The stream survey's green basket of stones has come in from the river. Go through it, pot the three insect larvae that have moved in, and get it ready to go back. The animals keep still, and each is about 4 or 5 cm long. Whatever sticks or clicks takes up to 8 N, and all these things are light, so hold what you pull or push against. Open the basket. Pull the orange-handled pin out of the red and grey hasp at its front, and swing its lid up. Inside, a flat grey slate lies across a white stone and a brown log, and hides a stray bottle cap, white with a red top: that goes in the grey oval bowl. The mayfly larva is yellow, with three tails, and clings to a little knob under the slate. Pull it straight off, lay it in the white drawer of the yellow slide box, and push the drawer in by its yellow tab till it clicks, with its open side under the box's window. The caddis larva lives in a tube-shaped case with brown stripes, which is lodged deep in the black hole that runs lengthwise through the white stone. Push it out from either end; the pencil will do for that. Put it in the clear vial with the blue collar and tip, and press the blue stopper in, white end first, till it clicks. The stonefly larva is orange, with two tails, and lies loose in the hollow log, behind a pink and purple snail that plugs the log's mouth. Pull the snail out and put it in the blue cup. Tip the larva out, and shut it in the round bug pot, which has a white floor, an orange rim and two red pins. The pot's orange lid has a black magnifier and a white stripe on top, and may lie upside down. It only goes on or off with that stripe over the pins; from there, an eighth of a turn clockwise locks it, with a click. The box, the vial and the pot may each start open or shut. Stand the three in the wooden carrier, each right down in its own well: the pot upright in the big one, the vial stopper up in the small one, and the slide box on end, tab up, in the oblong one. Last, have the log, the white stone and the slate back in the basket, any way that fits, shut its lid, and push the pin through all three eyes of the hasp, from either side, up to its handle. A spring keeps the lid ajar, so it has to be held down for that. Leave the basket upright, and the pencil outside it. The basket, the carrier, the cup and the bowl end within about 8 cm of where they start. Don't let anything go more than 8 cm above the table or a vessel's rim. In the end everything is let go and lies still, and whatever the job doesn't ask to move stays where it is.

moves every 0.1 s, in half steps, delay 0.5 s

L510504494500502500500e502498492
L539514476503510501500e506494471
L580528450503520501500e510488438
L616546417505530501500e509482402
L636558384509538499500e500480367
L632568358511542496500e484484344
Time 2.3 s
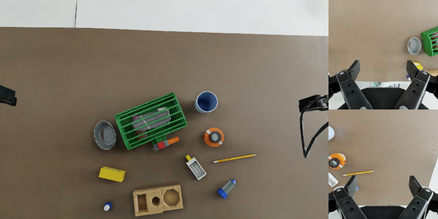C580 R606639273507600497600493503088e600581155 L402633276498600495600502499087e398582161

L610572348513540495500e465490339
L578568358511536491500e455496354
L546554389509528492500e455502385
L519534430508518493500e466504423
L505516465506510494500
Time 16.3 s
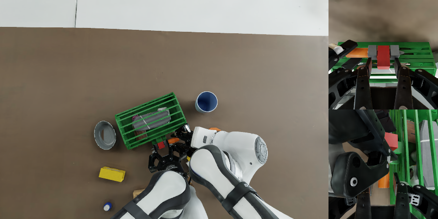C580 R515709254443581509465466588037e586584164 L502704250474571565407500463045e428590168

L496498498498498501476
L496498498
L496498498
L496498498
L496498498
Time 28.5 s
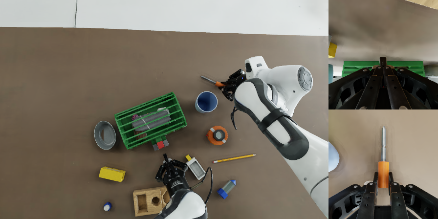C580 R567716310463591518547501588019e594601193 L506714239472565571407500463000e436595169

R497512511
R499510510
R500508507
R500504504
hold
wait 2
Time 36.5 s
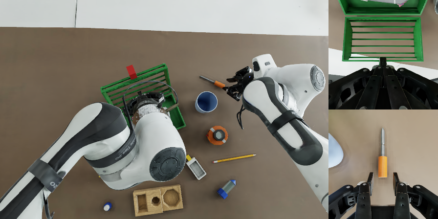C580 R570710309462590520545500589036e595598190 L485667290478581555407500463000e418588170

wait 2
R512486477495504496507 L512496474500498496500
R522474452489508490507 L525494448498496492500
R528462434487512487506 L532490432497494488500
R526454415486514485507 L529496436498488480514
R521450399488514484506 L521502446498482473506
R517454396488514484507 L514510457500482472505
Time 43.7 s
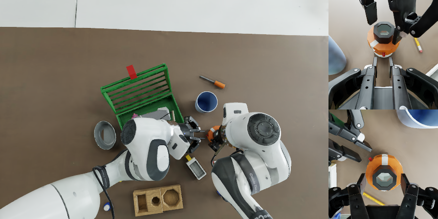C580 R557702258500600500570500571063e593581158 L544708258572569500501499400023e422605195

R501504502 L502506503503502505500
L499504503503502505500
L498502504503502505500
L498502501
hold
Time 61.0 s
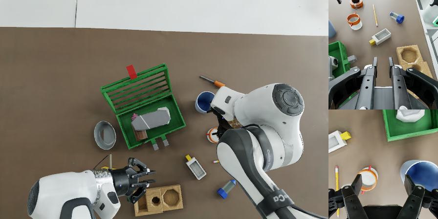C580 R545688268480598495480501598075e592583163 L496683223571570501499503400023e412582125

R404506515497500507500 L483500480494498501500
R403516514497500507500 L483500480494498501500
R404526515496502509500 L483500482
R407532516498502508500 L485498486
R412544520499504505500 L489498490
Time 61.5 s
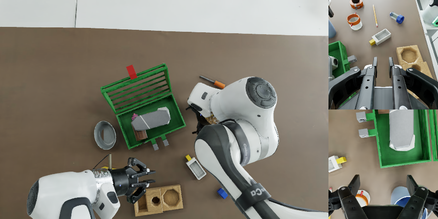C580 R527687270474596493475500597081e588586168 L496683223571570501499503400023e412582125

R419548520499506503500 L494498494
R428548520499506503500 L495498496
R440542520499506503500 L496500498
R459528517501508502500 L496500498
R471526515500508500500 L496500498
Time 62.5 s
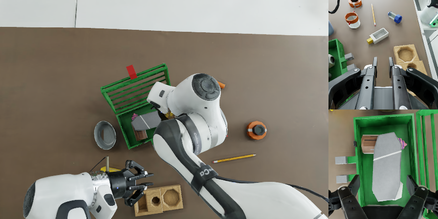C580 R498697273467594489469500595081e577596181 L495683221571570500499500400023e412583122

R487522505502508499500
R487522505502508499500
R490516506502508499500
R492512507502508499500
R495506508502508499500
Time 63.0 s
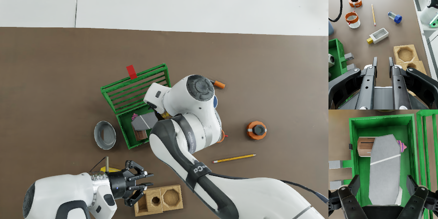C580 R495701273467594489469501595081e576598183 L494683221571570500500500400023e412583122

R497504507502508499500
R497504507500508500500
R497504507500508500500
R497504507500508500500
R497504507500508500500
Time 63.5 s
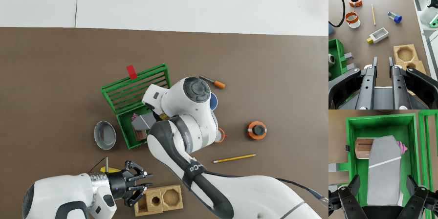C580 R494703273467594489469500595081e575599184 L494683221571570500500500400023e412583121

R499504505500508500500
R499504505502506499500
R500502504
R502502503
R504502502
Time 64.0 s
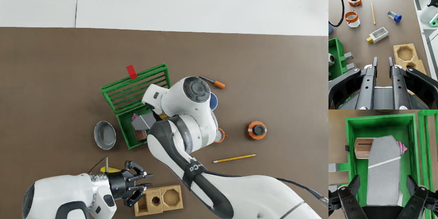C580 R494703273467594489470500595081e575599184 L494683221571571500500500400023e412583121

R505502504
R505502504
R504508502
R501514502
R501520502
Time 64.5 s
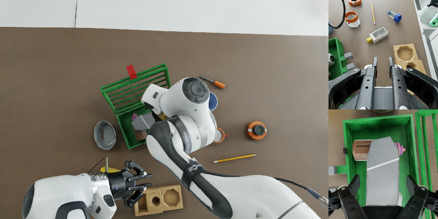C580 R493704273467594490472500596081e575599185 L494683221571571500500500400023e412583121

R498524501
R498524501
R500522500
R501516502
R504508502
R504504502
R505502501
R505500501
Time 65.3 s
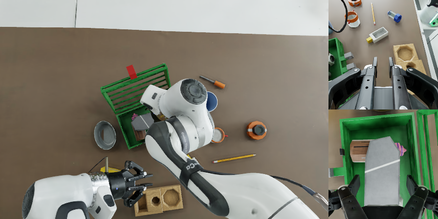C580 R492707273467594490472500596081e574600186 L494683221571571500500500400023e412583121

R505500501
R505502501
R505502501
R505500501
R505500501
R505502501
R505502501
R505502501
R505502501502502499460
R505502501502502499460
R504502500501502497460
R506502499501502497460
R506502499501502497460
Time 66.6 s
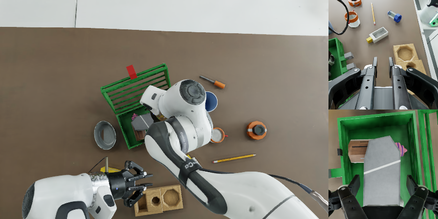C580 R492708273467594490472500596081e574601186 L494683221571571500500500400023e412583121

R506502499501500497460
R506502499501500497460
R506502499
R506502499
R506502499
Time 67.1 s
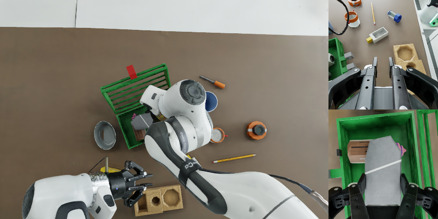C580 R491708273466594490473500596061e574601186 L494683221571571500500500400023e412583121

R506502499
R506502499
R506502499
R506502499
R506502499
R506502499
R507474500500504500490
R509444499498506501490
R509440499
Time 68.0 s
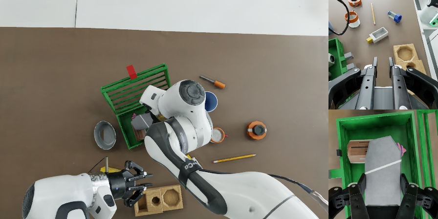C580 R491708273467594491473500596061e574601186 L494683221571571500500500400023e412583121

R518432494496518509490
R525434492492530514490
R532442488489542521490
R536448486488548523490
R536454483488550526490
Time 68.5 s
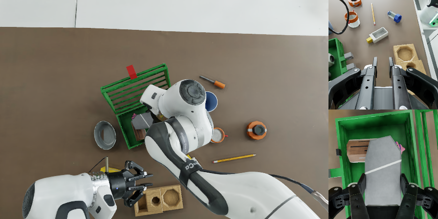C580 R492706274467594491475500597061e575600186 L494683221571571500499500400023e412583121

R535454481486550527490
R535454481486550527490
R535454484484550528490
R535452484482550529490
R536452486483550531490
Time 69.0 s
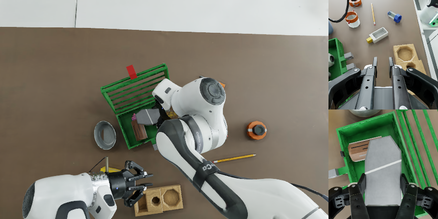C580 R497699275459591495495503600061e579595182 L494683221571571500499500400023e412583121

R537450487482550532490
R536450490481548530490
R536450490479546531490
R534448491479546531490
R534448491477546532490
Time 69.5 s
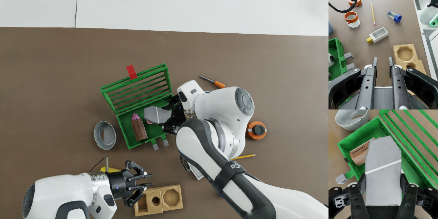C580 R504694274445583500523515596061e585590176 L494683221571571500499500400023e412583121

R534446491476544533490
R532448490477538532490 L509492527501498490506
R526448489479534531490 L517482555500498481506
R523448491481530530490 L526474578501496471506
R521448492481528530490 L533470594502496464507
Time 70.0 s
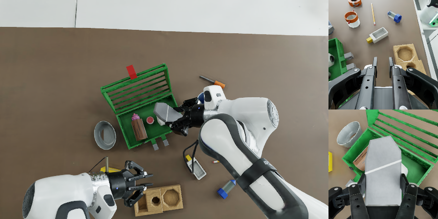C580 R511690274433574507545533583061e589587170 L494683221571571500499500400023e412583122

R522446494482526532490 L536472604501496462506
R522446494482526532490 L536472604501496462506
R526444496482526532490 L537468606502496461500
R527442495480528533490 L539464605501496460500
R523444496482524532490 L535466591502496464500
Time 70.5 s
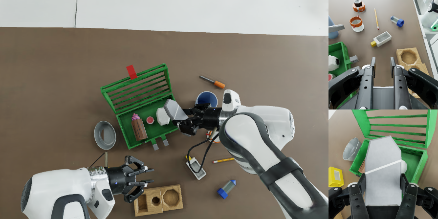C580 R517687274425565513556551565061e591585166 L496680226575566500500500400029e411582127

R526440496480526533490 L535464591502496464500
R527438498478528537490 L536460592504496463500
R522442498483524531490 L531464575504496467500
R525440499483524534490 L529464580504496467500
R528438500479524536490 L530460585505496465500
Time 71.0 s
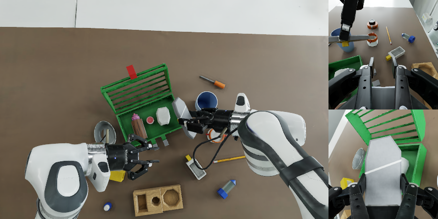C580 R522684273419556517556567549061e593583164 L500676243586550502503500400035e409580147

R522440501483520534490 L527462572505496469500
R524440502483520534490 L535466570505496469500
R524442505484520533490 L540470563504496472500
R521442504486520532490 L544472558503496475500
R516444504490516527490 L539474546504496479500
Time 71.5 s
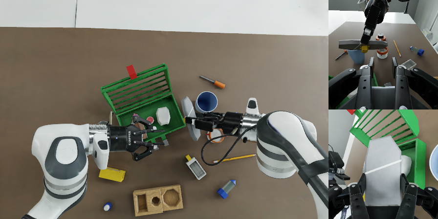C580 R527681272414547520551580530061e595583162 L505672256593536503504499400035e406583163

R516444504492514526490 L542478531504496484500
R515444505493514523490 L542480519504496488500
R513444506494514522490 L542482512504496491500
R513446506496514521490 L538484510505496492500
R512446504498512520490 L535486512505494492500
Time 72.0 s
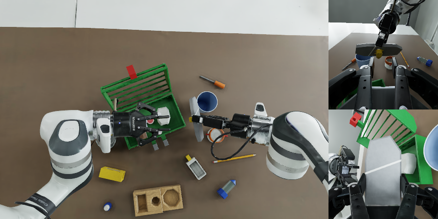C580 R531678272410538523542590514061e597582161 L509669267597524504505498400035e404587174

R513446506498512520490 L533488513506494494500
R513446506498512520490 L534490514504494495500
R511448507500512519490 L532490514504494495500
R510450508501510518490 L525488515504494495500
R509452507504508514490 L520486514504494495500
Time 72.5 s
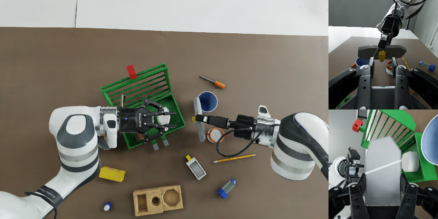C580 R533677272409533525536593505061e598582161 L514669269598520503503498400035e404589179

R507452508505508513490 L514486512504494495500
R505452509505508513490 L513486511504494495500
R505452509505508513490 L513486511504494495500
R505452509505506513490 L513486511504494495500
R505452509507506512490 L513486511504494495500
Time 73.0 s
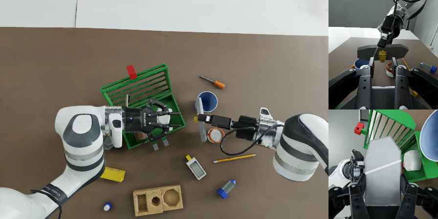C580 R534676272408530526531595500061e598582160 L518669269598519503503498400035e405590181

R505452509506506510490 L513486511504494495500
R505454509506508510490 L513486511504494495500
R505454509506508510490 L510488508505494497500
R505454509506508510490 L506492506
R505454509506508510490 L502496503
R505454509506508510490
R506460506505506509490
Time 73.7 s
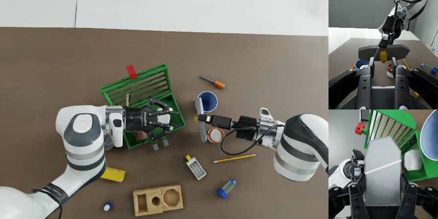C580 R534676271408530526531595499061e598582160 L518669270598518504504498400035e405591181

R503472501504502507490
R502486499
R497496499
R497502502
R497502502
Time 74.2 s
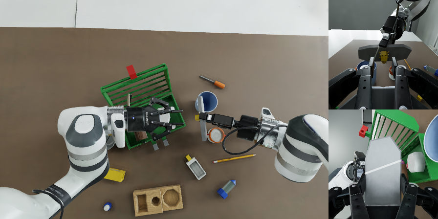C580 R534673273408527528528596500061e598582159 L520668270598517506506500400035e406591181

R498502504
R496500505
R496500505
R496500505
R496500505
R496500505
R498502504
R498502504
R498504504
R498504504
R498504504 L516500500
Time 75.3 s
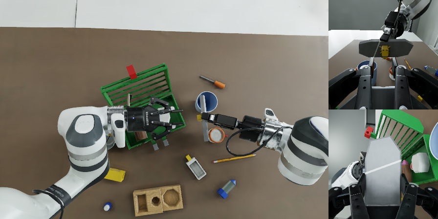C580 R535670272408525529526596501061e598581157 L520667270598517506506500400035e406591181

R497504502 L535500500502498499500
R497504502 L532500499
R497504502 L540506501
R498504504 L541512503
R497504502 L544514507
R498504504 L536514506
R498504504 L533514508
R498504504 L530512508
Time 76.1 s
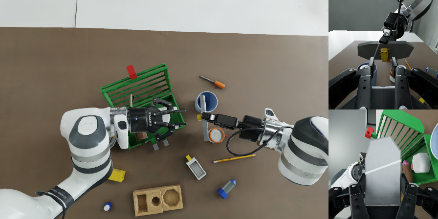C580 R535669272408525529526597501061e598581157 L522666270598517507507501400035e406591182

R498504504 L530512508
R498504504 L532512507
R498504504 L532512507
R498504504 L531512505
R498504504 L525510506
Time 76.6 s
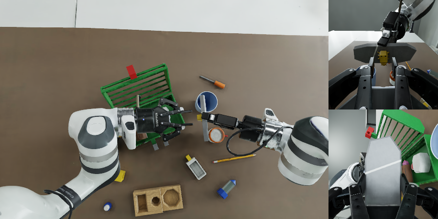C580 R535669272408525529526597501061e598581157 L527667270598517507507501400035e408592183

R500504504 L519510505
R500502504 L515508505
R500502504 L512508504
R500500504 L511508503
R500498504 L511508503
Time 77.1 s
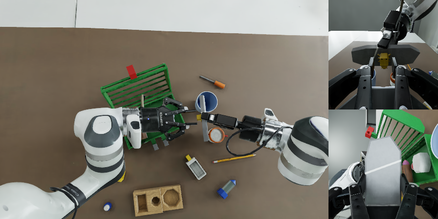C580 R535670272407525529526597500061e598581157 L531668270598517507507501400035e409593185

R500498504 L511508503
R500498504 L511508503
R500498504 L511508503
R500498504 L511508503
R500498504 L507508503
L502504503
L499502503
hold
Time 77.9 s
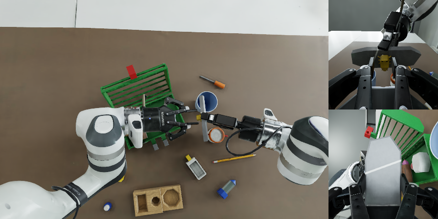C580 R535670272407525529526597500061e598581158 L532668271598517507507501400035e409594186

hold
hold
hold
hold
hold
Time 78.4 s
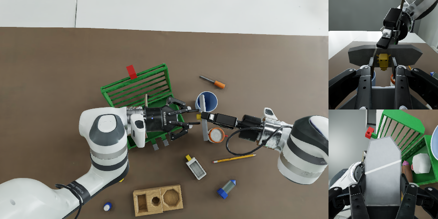C580 R535670273407524529526597501061e598581158 L533669271598516507507501400035e410595187

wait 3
L499498498500500500464
L499498498500500500464
L499498498500500500465
L499498498500500500479
R498502497 L497498499501500502483
R498502497 L497498499501500502483
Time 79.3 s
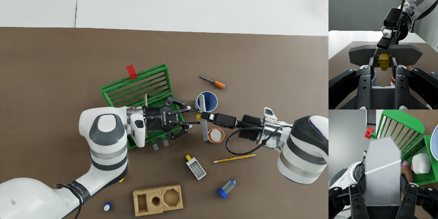C580 R535670273407524529526597501061e598581158 L533669271598517507507501400035e410595187

R498502497 L497498499501500502483
R498502497
R498502497
R498502497
R498502497
R498502497
R498502497
R498502497
R498502497
R498502497
R498502497 L486502497
R498502497 L475506497
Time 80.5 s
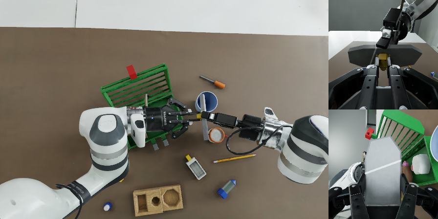C580 R535670273408524529526597501061e598581158 L533669271598517507507501400017e410595187

R500502496 L466508497
R501502497 L461510498
R504502500 L460510499
R510502501 L463510501
R514500503 L462510502
R516500504 L462510502
R516500504 L460510503
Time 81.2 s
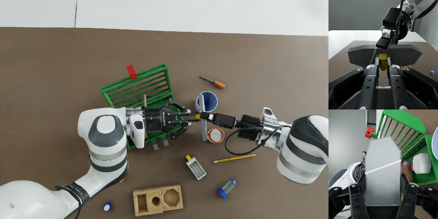C580 R534670273407524529526597501061e598581158 L532669271598518508507502400017e410594186

R516500504 L460510503
R515498505 L472508496
R515498505 L486506485498506497490
R511498503 L495504480498506497490
R508496502 L497504479498506497490
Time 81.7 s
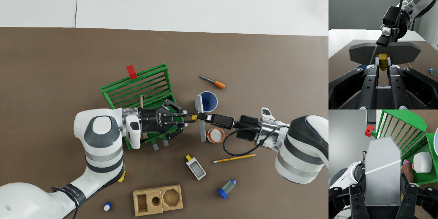C580 R533670272407524528526597501061e598581158 L529670271598518508508502400017e409593185

R505496501 L497504479498506497490
R505496501 L497504479498506497490
R505496501 L497504479498506497490
R505496501 L495504480498506497490
R505496501 L495504484498506497490
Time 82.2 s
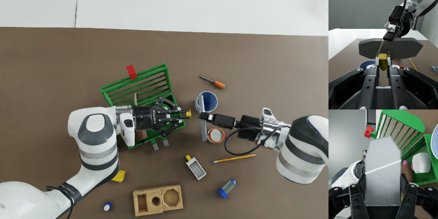C580 R534670272407525528526597501061e598581158 L525671273598518510510502400017e408593185

R505496501 L496502489
R505496501 L498502492
R503496501 L500502493
L500502493
L500502493
L500502493
L500502493
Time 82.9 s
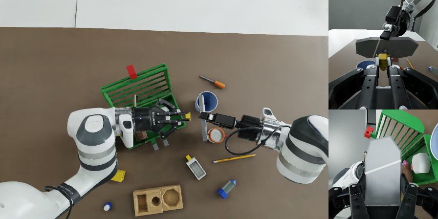C580 R534670273407525529526597501061e598581158 L524671271598517508508501400017e408593185

L500502496
hold
hold
hold
hold
hold
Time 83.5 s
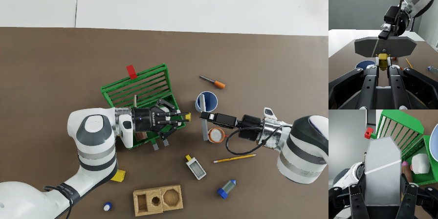C580 R535670273408524529526597501061e598581158 L524671271598517507507501400017e407593185

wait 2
R524518513502502487490 L504508491508498509490
R549532527503504475490 L508514481517498520490
R557536533505506469490 L508516479520496525490
R563538544506506466490 L511516472521494532490
R566540549506506464490 L511516468523494535490
R560538546504506467490 L509514469522494533490
R564540548503506466490 L508514467523496535490
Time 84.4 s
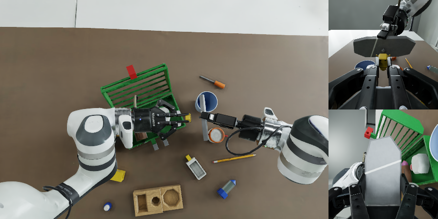C580 R536671273408527529528596501061e598581158 L524672270598518507506503400017e407592184

R566546552502504464490 L507516468524496537490
R561546552499504468490 L504516472522496533490
R564550557499504468490 L506514471522496533490
R566556561498504466490 L506516471523498535490
R562552556498504469490 L503514475521498532490
